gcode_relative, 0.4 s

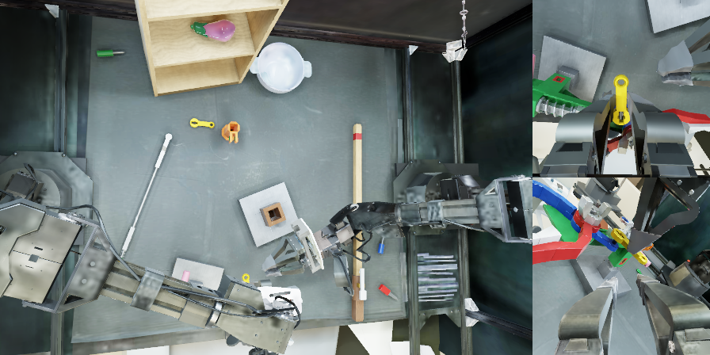R -145 8 134, -49 86 -10, 64 44 63, 18. L -174 56 154, 1 0 -100, 7 -100 0, 11. Camera -4 200 850, 6 -26 -96, -1 -97 26

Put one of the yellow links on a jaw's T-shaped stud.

T1 G91 G1 X0.0 Y0.0 Z0.0 A0.0 B0.0 C0.0 S17.5
T2 G91 G1 X-0.5 Y0.5 Z-5.8 A-0.4 B0.1 C-0.4 S0.0
